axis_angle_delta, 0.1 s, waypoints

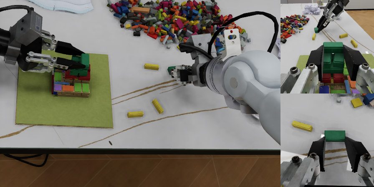R 639 -411 14, 63 10 -77, 15 -99 0, 30. L 618 -180 76, -10 -98 -18, -99 10 -1, 31. Camera -15 -13 854, 55 -28 -78, -16 -96 23

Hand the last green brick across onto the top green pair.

right position: 0.0 0.0 0.0; rotation: -0.04 -0.08 -1.00 0.7; gripper: 2.1
left position: 0.0 0.0 0.0; rotation: 0.66 -0.55 -0.51 0.1; gripper: 3.9
